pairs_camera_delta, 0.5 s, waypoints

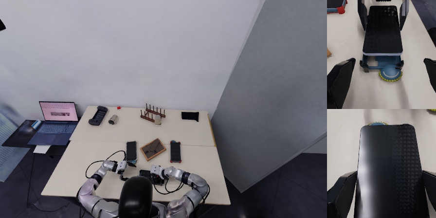R -78 451 948, -75 40 52, 13 -68 72, 75. L -198 416 923, 89 38 25, -10 70 -71, 82. Camera 1036, 2 -70 -71

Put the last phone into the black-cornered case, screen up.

R: position x=-9 y=-6 z=-1 rotation rx=+1.3 ry=-1.8 rz=-0.5 grip=-15 | L: position x=+0 y=+0 z=+0 rotation rx=+0.0 ry=+0.0 rz=+0.0 grip=+1
